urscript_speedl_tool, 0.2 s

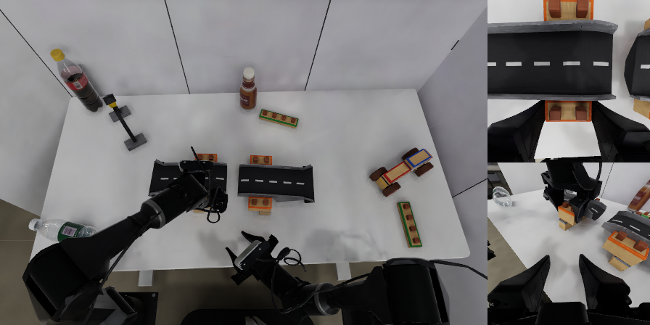R -15 803 150, -62 47 63, 71 -1 71, 51. L -112 794 266, 1 97 24, 100 0 -1, 63. Camera 852, 0 90 43, 100 0 0

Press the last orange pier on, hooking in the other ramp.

speedl(in_tool([0.000, 0.000, 0.000, 0.00, 0.00, 0.00]), a=5) # right
rq_move(126) # right
speedl(in_tool([-0.005, 0.001, 0.009, 0.01, 0.05, -0.01]), a=5) # left
rq_move(125) # left
